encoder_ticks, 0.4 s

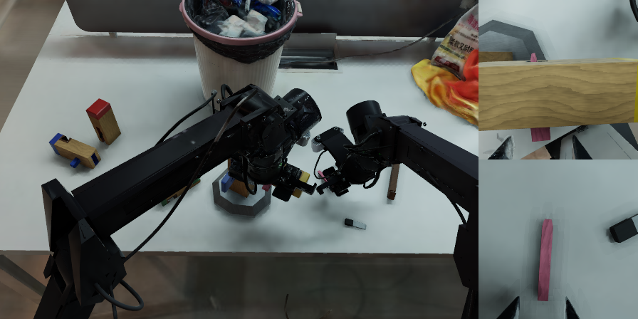R joints 11 117 88 -45 -6 -20, 437 -192 34, 21 14 -97, 54 -84 -1, 29. L joints -46 128 128 -75 -7 -19, 356 -26 143, 22 -10 -97, -42 -91 0, 38. Camera -2 12 716, 58 2 -81, 6 -100 2
2176,3374,3050,1536,1982,1822,29,1521,3503,3499,1190,1971,1828,38

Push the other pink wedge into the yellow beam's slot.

2178,3392,3035,1571,1983,1824,28,1526,3499,3478,1221,1974,1823,37
